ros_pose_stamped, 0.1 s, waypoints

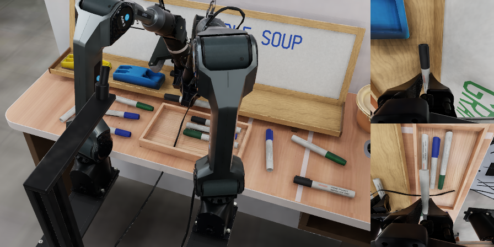R 240 1 98, 6 19 -98, -99 -8 -8, 15. L 399 56 47, 36 -14 -92, 93 3 36, 16. Camera -516 -281 765, 68 27 -68, 36 -93 0
right_pose: {position: {x: 0.2401, y: 0.0007, z: 0.0983}, orientation: {x: -0.735, y: 0.671, z: 0.039, w: 0.090}}
right_gripper: {position: 0.0154}
left_pose: {position: {x: 0.3986, y: 0.0558, z: 0.0472}, orientation: {x: 0.691, y: 0.695, z: 0.078, w: 0.181}}
left_gripper: {position: 0.0155}

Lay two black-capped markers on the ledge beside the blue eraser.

right_pose: {position: {x: 0.2393, y: 0.0010, z: 0.0989}, orientation: {x: -0.735, y: 0.670, z: 0.039, w: 0.091}}
right_gripper: {position: 0.0000}
left_pose: {position: {x: 0.4003, y: 0.0522, z: 0.0469}, orientation: {x: 0.689, y: 0.695, z: 0.077, w: 0.190}}
left_gripper: {position: 0.0217}
